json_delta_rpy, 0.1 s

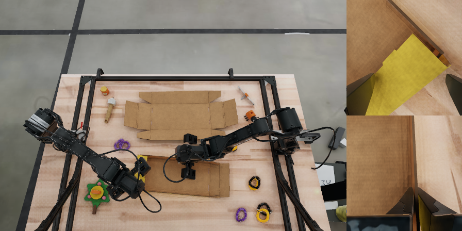R -53 -7 24, 5 59 -81, 100 -8 0, 2. L -145 176 42, 5 -25 -97, -62 75 -23, 75. Camera -301 6 1047, 41 1 -91, 0 -100 -1

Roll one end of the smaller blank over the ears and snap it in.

{"right": {"grip": 0.00}, "left": {"position": {"x": 2.0, "y": 1.6, "z": 0.4}, "rotation": {"roll": 0.5, "pitch": -0.3, "yaw": -3.6}, "grip": 0.91}}
